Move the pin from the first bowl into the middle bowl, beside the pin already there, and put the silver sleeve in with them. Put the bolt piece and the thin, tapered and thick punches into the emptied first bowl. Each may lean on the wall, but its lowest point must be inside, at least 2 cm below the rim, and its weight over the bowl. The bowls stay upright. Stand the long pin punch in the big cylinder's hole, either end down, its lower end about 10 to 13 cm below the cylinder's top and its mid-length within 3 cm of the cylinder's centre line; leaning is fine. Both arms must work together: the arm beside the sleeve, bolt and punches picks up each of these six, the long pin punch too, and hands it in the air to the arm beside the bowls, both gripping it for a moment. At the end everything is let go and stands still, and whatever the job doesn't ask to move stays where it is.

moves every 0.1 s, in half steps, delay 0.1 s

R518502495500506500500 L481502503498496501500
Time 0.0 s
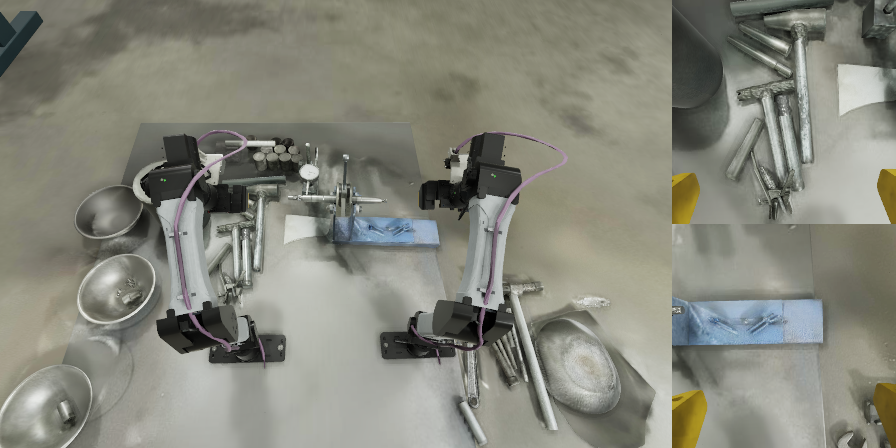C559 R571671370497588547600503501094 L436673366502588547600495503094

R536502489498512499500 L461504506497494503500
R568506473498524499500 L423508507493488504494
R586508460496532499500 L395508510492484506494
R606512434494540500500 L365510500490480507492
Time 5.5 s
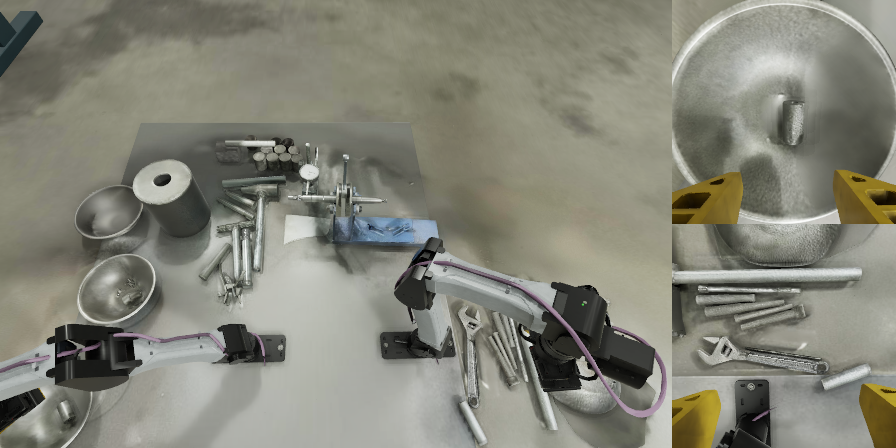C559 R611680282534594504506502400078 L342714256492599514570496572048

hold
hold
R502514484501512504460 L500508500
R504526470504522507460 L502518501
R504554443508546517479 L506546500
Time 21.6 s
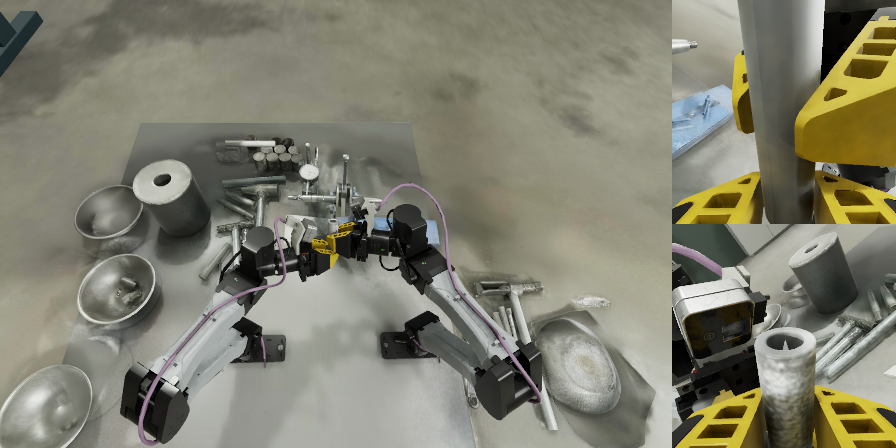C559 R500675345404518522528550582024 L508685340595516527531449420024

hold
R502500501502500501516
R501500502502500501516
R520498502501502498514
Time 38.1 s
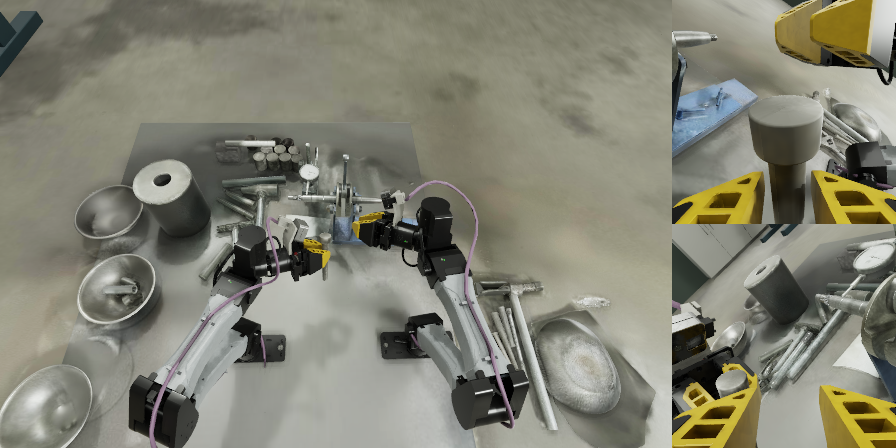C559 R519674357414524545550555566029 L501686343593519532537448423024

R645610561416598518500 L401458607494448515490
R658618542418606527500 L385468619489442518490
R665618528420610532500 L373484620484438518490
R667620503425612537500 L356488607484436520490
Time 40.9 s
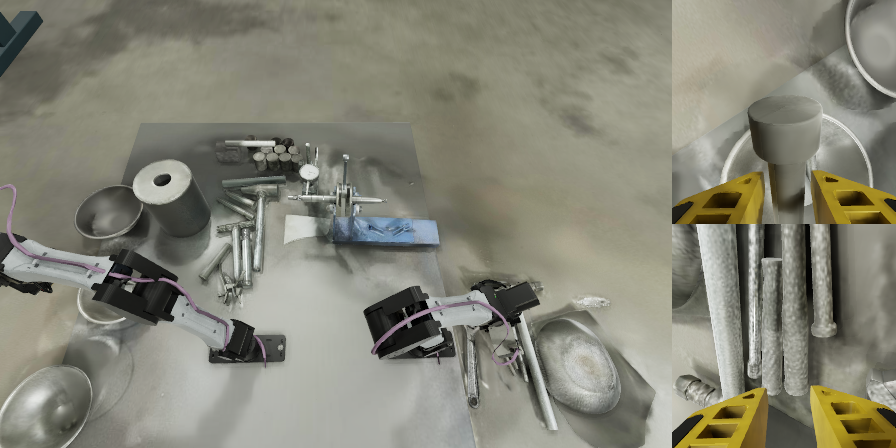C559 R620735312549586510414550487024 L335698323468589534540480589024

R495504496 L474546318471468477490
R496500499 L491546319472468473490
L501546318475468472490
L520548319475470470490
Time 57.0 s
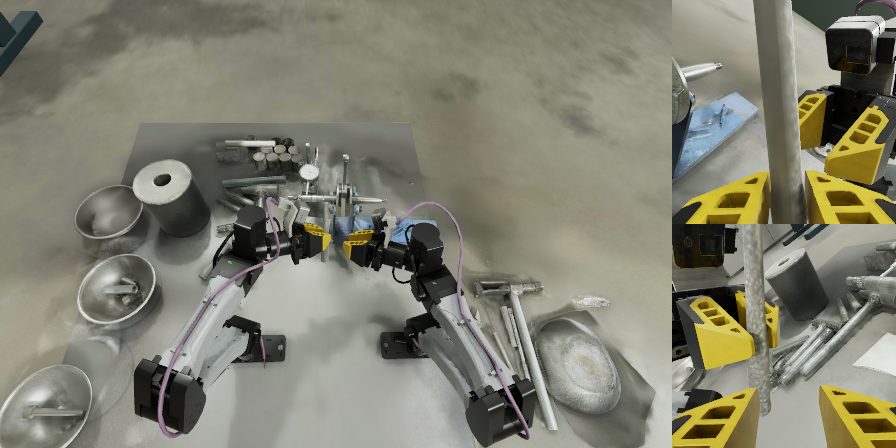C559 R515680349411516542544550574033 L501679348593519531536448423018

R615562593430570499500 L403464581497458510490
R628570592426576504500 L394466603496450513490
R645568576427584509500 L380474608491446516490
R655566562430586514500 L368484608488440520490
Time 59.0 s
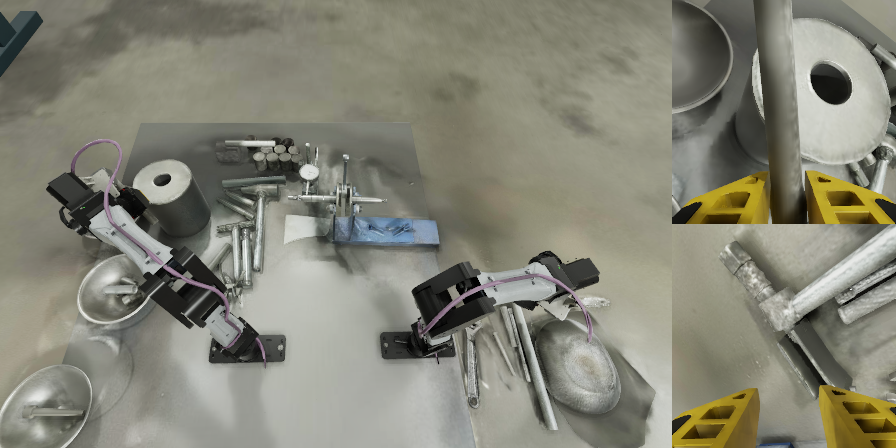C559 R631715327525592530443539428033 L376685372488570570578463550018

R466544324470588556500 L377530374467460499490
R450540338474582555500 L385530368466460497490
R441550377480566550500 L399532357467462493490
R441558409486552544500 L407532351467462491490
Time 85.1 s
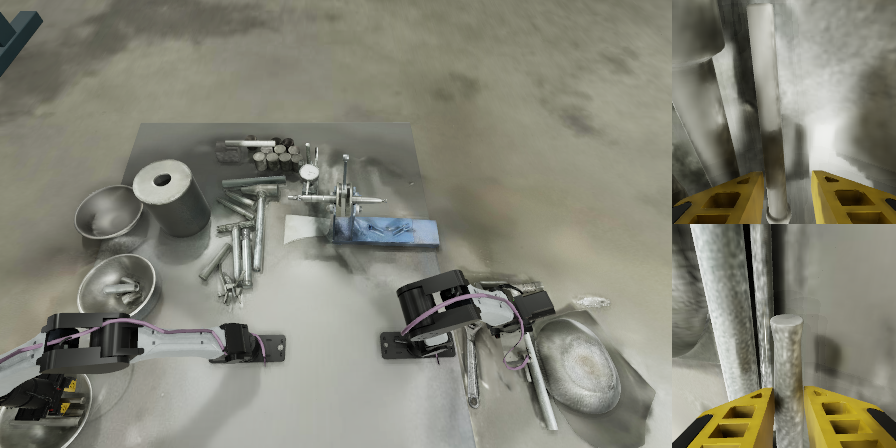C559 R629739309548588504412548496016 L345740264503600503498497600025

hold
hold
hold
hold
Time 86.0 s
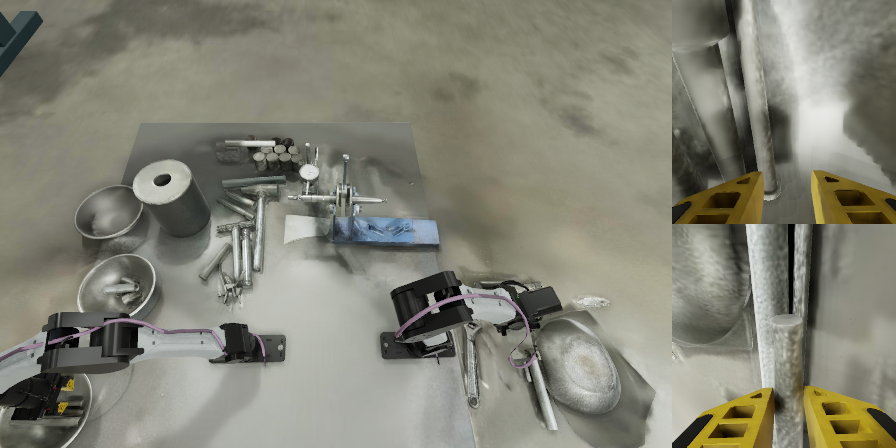C559 R632730309552585505415552496016 L345735264504600503498497600025

R448408583500440500490 L490378580509514513500
R412440621501410498490 L500404633517524513500
R399458638499394496490 L496422669524530519500
R387466643501384488490 L502436684529532523506
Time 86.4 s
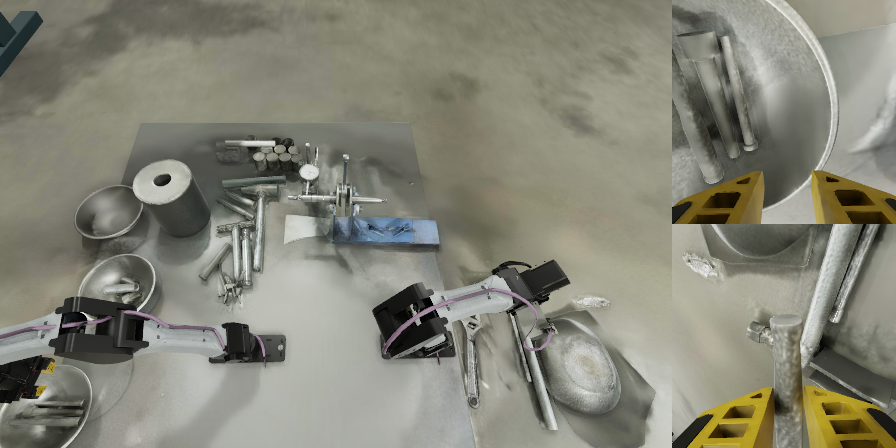C559 R626711328554579529428561467016 L343715279496600507510493599025

R383460642504380478490 L511446684531532523506
R373452633510380472490 L515450677532530526506
R365448626514378466490 L517450675534530526500
R355448611519380464490 L530448675539532525500
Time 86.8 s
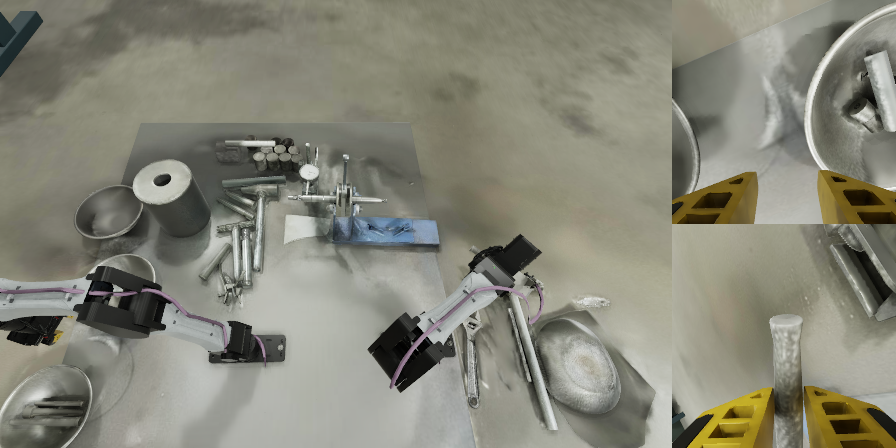C559 R607704350534572560468569436016 L350707307492597521530482594033

R347446602523380461490 L539446673541532524500
R339442586532382459490 L555446667542534522505
R332442573536382460490 L566444664542536520505
R325444553542384462490 L583446656545538519505
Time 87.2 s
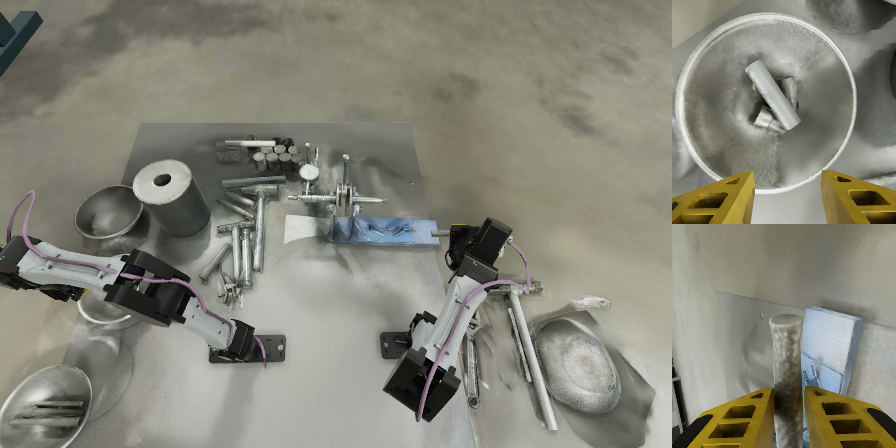C559 R584696364506561579515578439016 L360701330490593537548472583036

R321448539544386462490 L591446648546540515500
R317450517550388464490 L605446637546540513500
R315450502555388468490 L613444631549542512500
R317452478560390471490 L627448619548544507505
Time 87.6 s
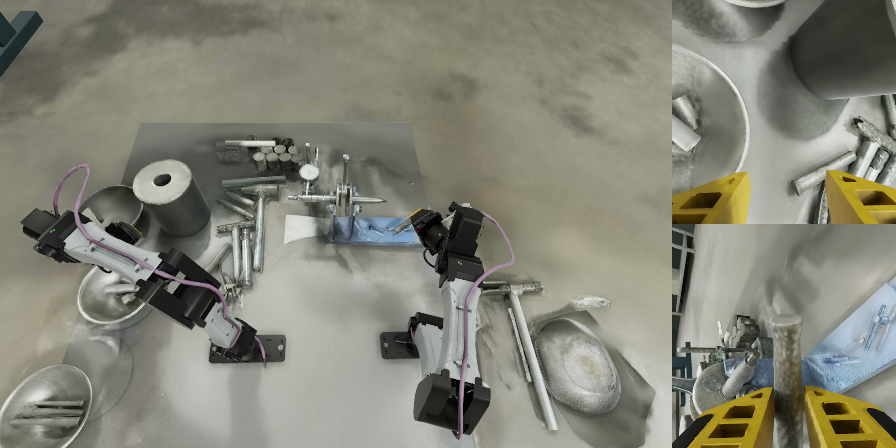C559 R551687370460545580558580484016 L382693353497583556569461561039

R319450464563392476490 L636446609548548505505
R325452443567394482490 L644448592549550501505
R331454428570396488490 L652450580550552499500
R352462419566406494490 L659452561549554495505
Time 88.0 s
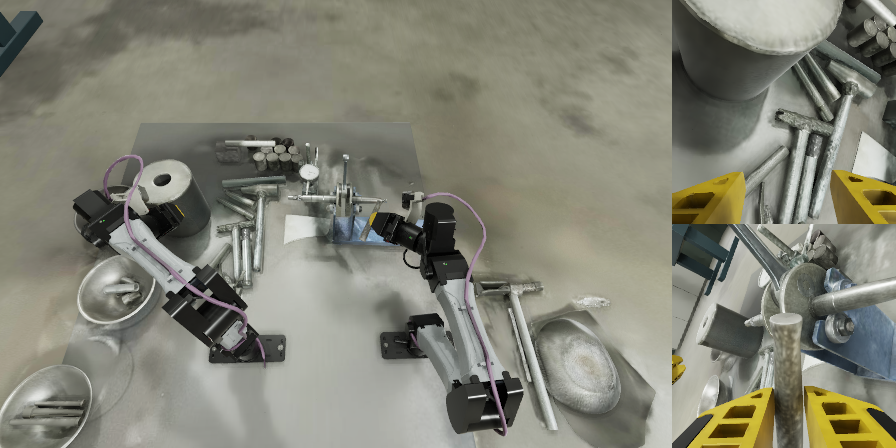C559 R525680363428532561561572534016 L404688364511572568581454536046

R370466416563414499490 L665450550550556493500
R406472428553434503490 L668454531548558491500
R430478439544448506490 L672456515549560489500
R462486464530468504490 L671460492548564484505
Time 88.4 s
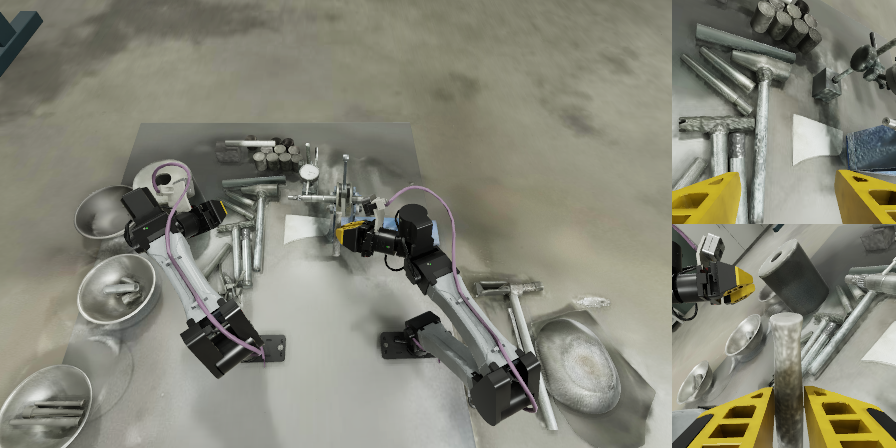C559 R504676350408522532538557573016 L433685368535558574585447502050

R480494482518482503490 L669462477546566484505
R491500493510490503490 L664466457545568481506
R493502494508494502490 L662470442543572479500
R493504494506494502490 L649474419542574476505
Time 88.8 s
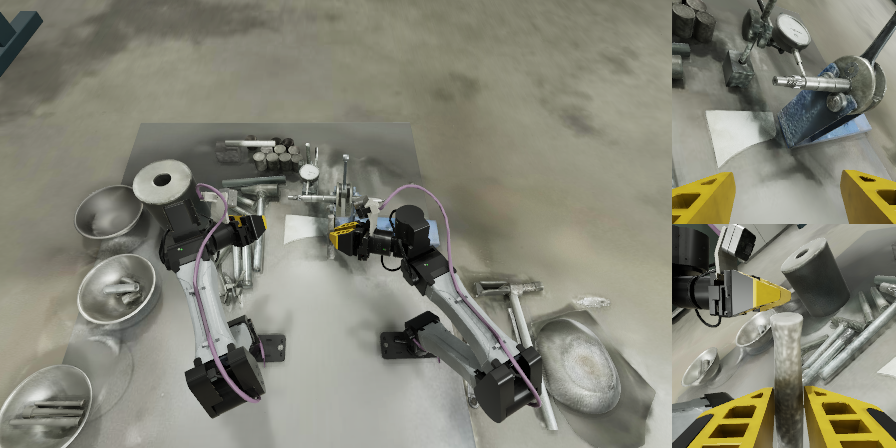C559 R501674347405518526531551580016 L465683358566539564572444459057

R493506496504494501490 L641478405540576476500
R495506496 L628486405536572477500
R497504497 L621492409531570480500
R499502498 L601488450524548482500
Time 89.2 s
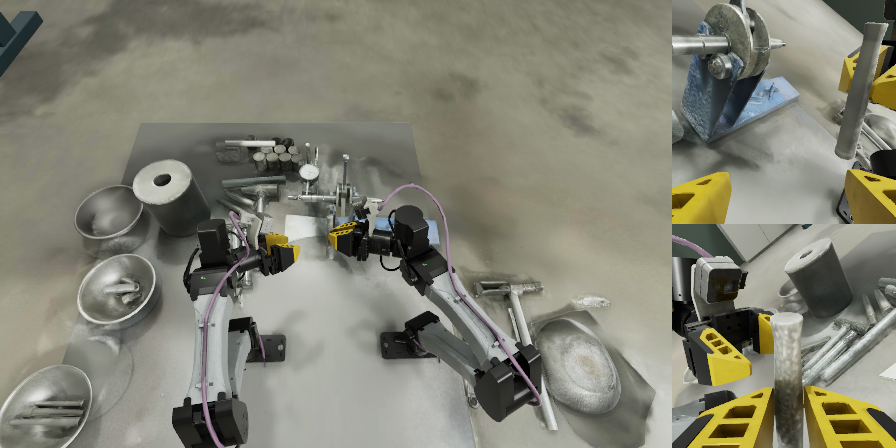C559 R501675346404517524529550582016 L488685340589524538545447428060

L585480486519528485500
L571474522516508488500
L563470541515496490500
L553472548513490491488
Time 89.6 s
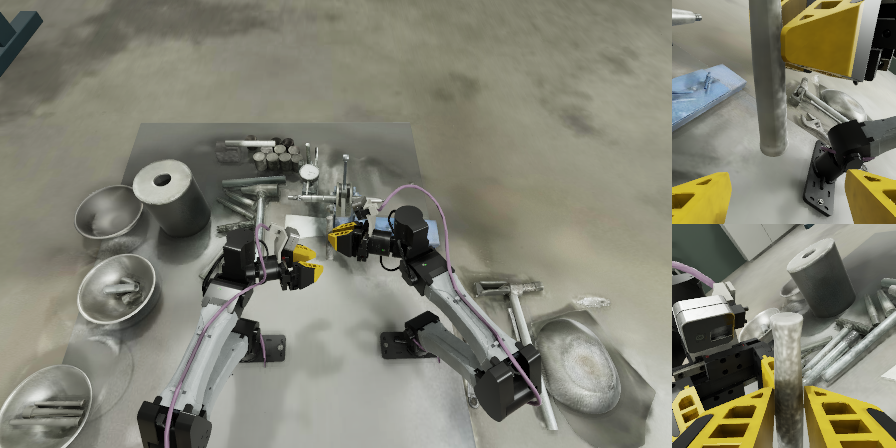C559 R501674346404517523529550582016 L500687334595520523530447420060

L547478548510488493488
L528474539512488493493
L515472529512490493500
L507472521512492493500
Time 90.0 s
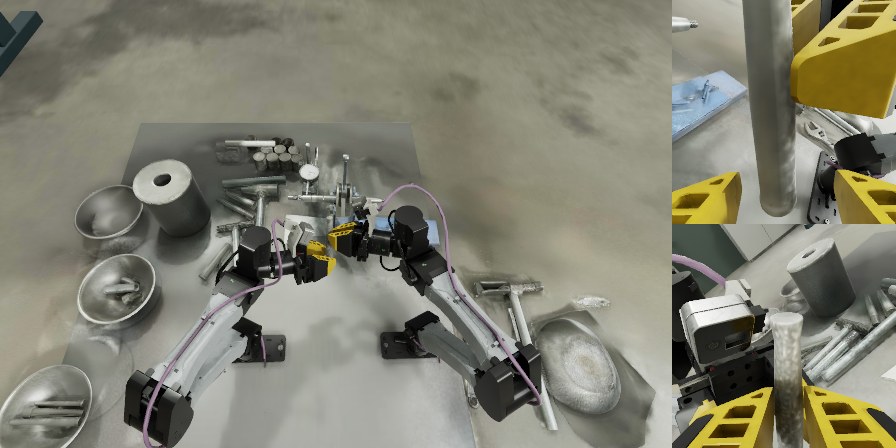C559 R501674346404517523529550582016 L506687339595520525532447421049

L506476516510496493500
L507478512508500494500
L508478508508500494500
L507478506508500494500
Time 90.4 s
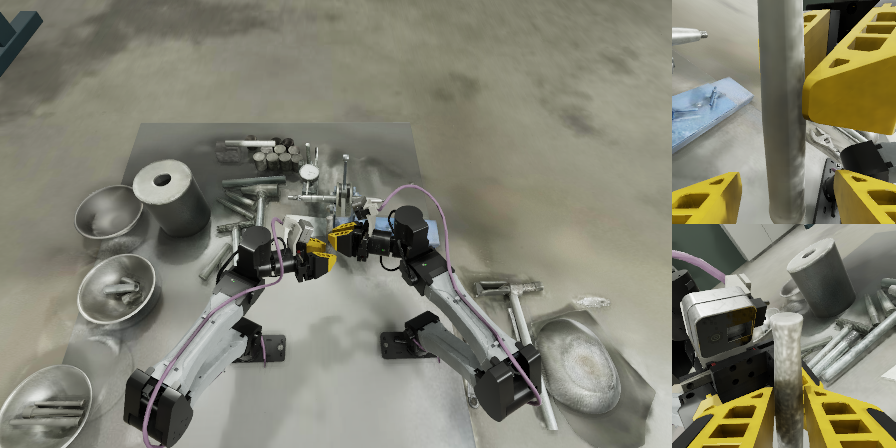C559 R501674346404517523529550582016 L506686340594518528533449421049

L505482505507500496500
L503488505505500497500
L501492502
L500494500
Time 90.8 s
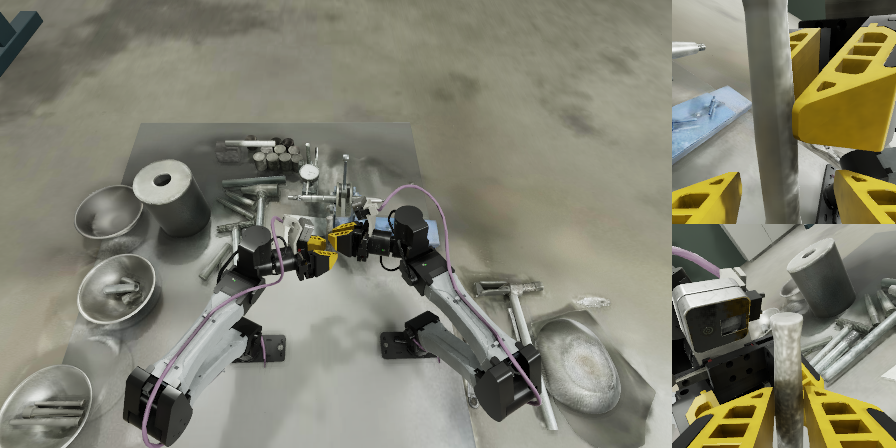C559 R501674346404517523529550582016 L507684341595516528532450420049

L500496500
hold
hold
hold
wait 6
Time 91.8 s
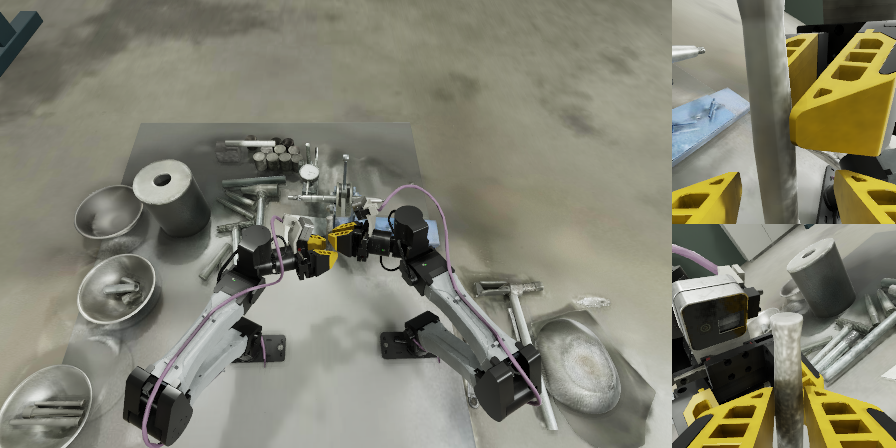C559 R501675346404517523529550582016 L507684341595515528532450419049

hold
hold
L498502501500500500460
L496504505500500500460
L497504503500502500471
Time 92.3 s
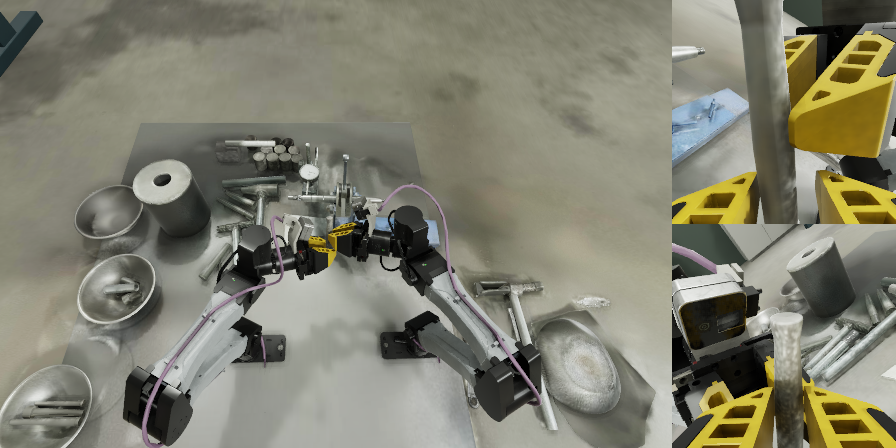C559 R501675346404517523528550582016 L506684341594516529533450420023

L501500498501504498483
L503500497502504499483
L501498496502504499483
L501500496
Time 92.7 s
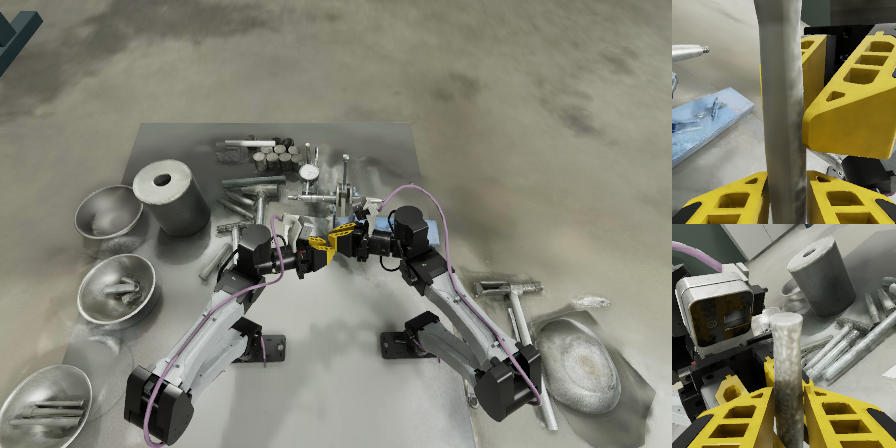C559 R501675346404517523529550582016 L506684342594516529533450420018

L502500494
L502500494
L501500496
L501500496
L502502494
R500500500500500500516 L501502496
R500500500500500500516 L503504497
R519498499500500500514 L503504497
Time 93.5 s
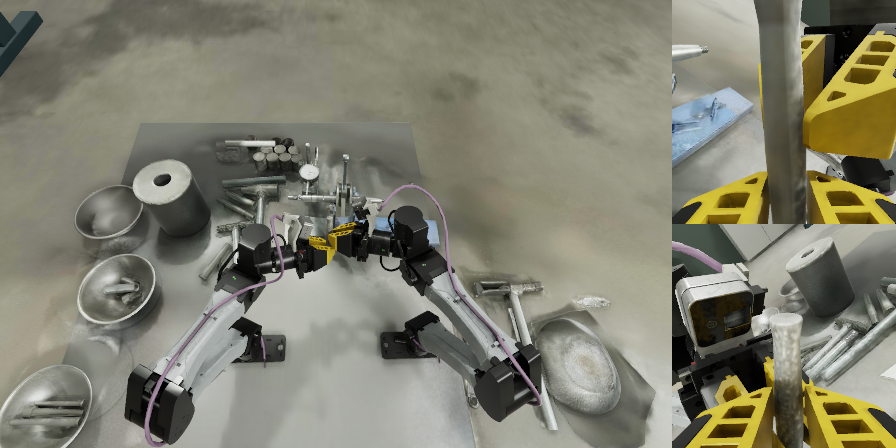C559 R501675346404517524529550582024 L506684342595516528532449420018

R540496497498502499500
R573506514490518499500 L480498505501494502490
R594516528480532498500 L463494506501492502490
R611538556465552500486 L434486529496480505490
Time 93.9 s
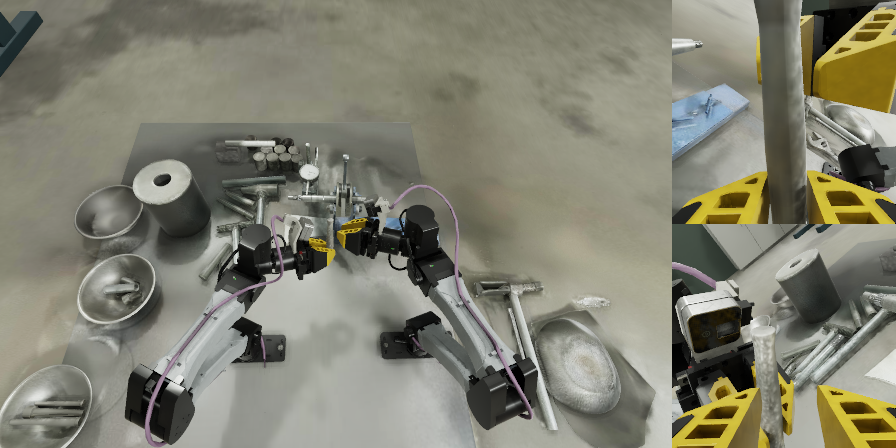C559 R509673350407516532536550579031 L506685341595516527531449420018

R620560575451566505486 L418478550492468508490
R632574577445578512493 L400472584486454513490
R645580574441586517500 L392470605483446516490
R658580559444590522500 L377482611476440518490
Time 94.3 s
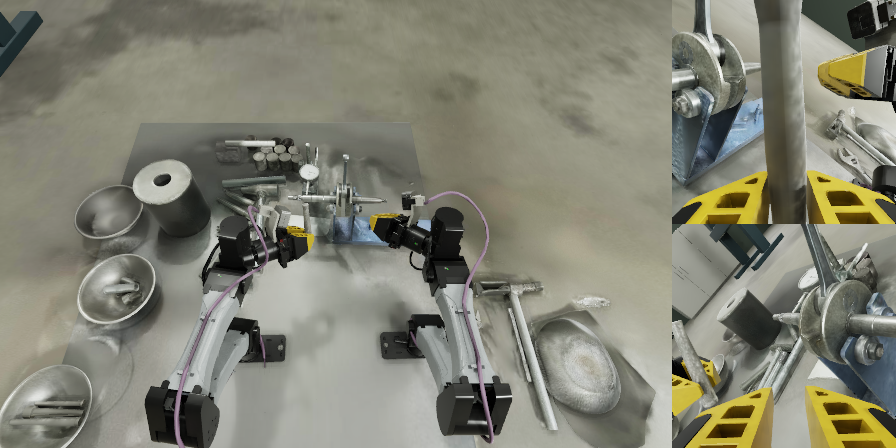C559 R533680365428522566562565545018 L489680355585520549552449431018

R666576546447594525500 L365496610472436519490
R670576525453594528500 L347502594471434521490
R670578508455596533500 L338500581473434522490
R673578484459598536500 L329504562471434521490
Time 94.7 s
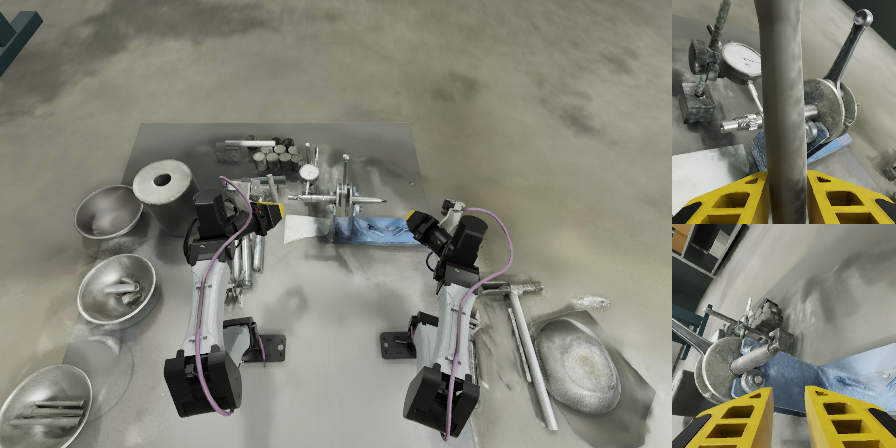C559 R558688371460531586565576502018 L469680372565533569573446457018

R671580467462598539500 L324510548468436518490
R666578443468600541500 L318516526466438517490
R657580428472600542500 L316518513465440515490
R645580406477602544500 L318520490463442513490
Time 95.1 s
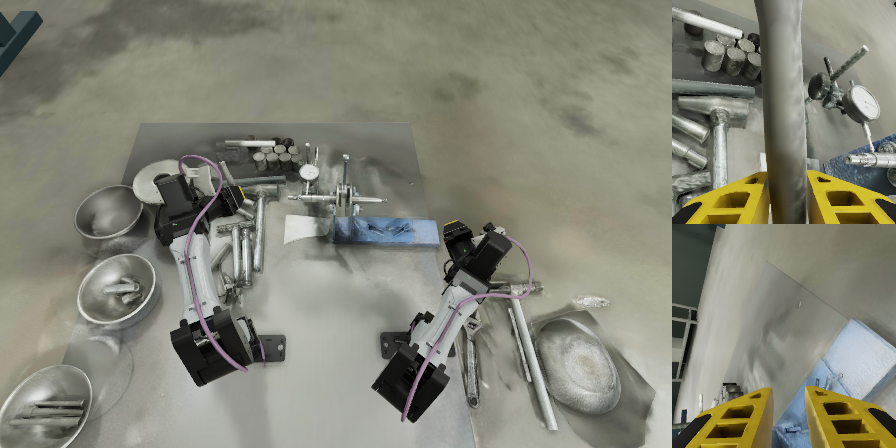C559 R591700365509543590535583456018 L435682382532550581586449497018

R636580393479602544500 L320522476462444510490
R621578374486604544500 L325524457460448508490
R607578362488606542500 L329526444459448505490
R585576345492608542500 L336530425458450503490
